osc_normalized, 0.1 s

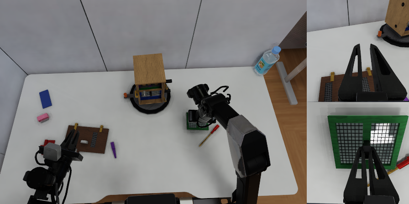R 369 -214 39, 16 -2 -99, -9 -100 0, 8. L 290 257 179, 95 -28 -9, -28 -96 0, 16. Camera 72 -12 879, 42 -1 -91, -5 -100 -1

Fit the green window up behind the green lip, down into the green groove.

[0.000, -0.004, -0.007, 0.000, 0.000, 0.000, 1.00, 0.000, 0.000, 0.000, 0.000, 0.000, 0.000, 0.68]
